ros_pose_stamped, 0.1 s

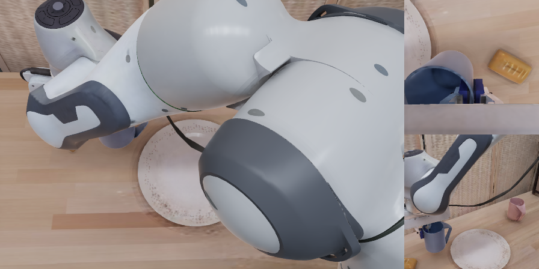R 416 398 144, 1 0 -100, 14 99 0, 5. Camera 1 249 898, 44 -8 -89, -4 -100 7
pose: {position: {x: 0.4162, y: 0.3984, z: 0.1440}, orientation: {x: 0.070, y: 0.998, z: -0.002, w: 0.006}}
gripper: {position: 0.0049}

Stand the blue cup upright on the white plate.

pose: {position: {x: 0.4149, y: 0.3966, z: 0.1347}, orientation: {x: 0.070, y: 0.998, z: -0.002, w: 0.002}}
gripper: {position: 0.0003}
